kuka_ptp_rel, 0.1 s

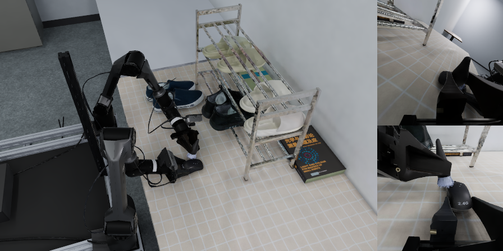R joints 72 119 -34 76 -64 -11, 271 -66 20, 92 2 -40, 3 -100 1, 51. L joints -24 117 -48 63 -62 -51, 323 -21 71, 22 -94 -27, -83 -33 45, 35. Camera 81 -788 1037, 19 67 -72, 96 -28 0

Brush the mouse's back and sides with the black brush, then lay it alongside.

R: GRIP(10.7)
L: PTP_REL {A1 0.61, A2 0.19, A3 0.43, A4 0.31, A5 -0.38, A6 0.69}
L: GRIP(0.0)
